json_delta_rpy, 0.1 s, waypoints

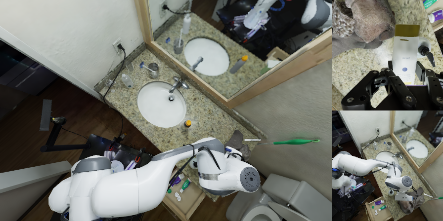R 566 312 233, 0 0 -100, -79 -61 0, 47. Camera 293 329 1001, -8 22 -97, 94 34 0

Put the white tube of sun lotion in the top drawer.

{"arm": {"position": {"x": -0.7, "y": -18.8, "z": 0.6}, "rotation": {"roll": 0.0, "pitch": -0.1, "yaw": -3.8}, "grip": 0.08}}
